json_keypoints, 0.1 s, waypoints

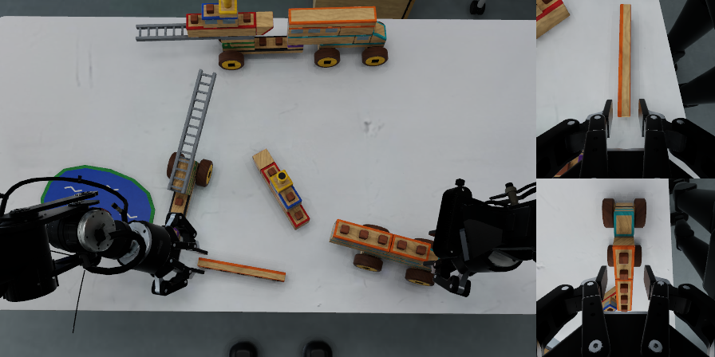R 274 -236 174, 7 23 -97, -96 27 0, 46. L 270 143 63, -8 -50 -86, -99 17 -1, 31. Camera 166 21 1005, 26 0 -97, -1 -100 0
{"right": {"points": [265.4, -264.1, 290.9, 305.3, -245.4, 174.5, 242.1, -227.4, 174.3]}, "left": {"points": [279.0, 202.8, 166.1, 244.9, 146.8, 62.4, 294.9, 138.4, 62.9]}}

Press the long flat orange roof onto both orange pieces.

{"right": {"points": [264.4, -266.3, 296.7, 305.7, -247.6, 180.7, 241.6, -229.2, 180.0]}, "left": {"points": [278.3, 199.8, 160.5, 242.7, 145.0, 56.6, 293.1, 136.1, 56.6]}}
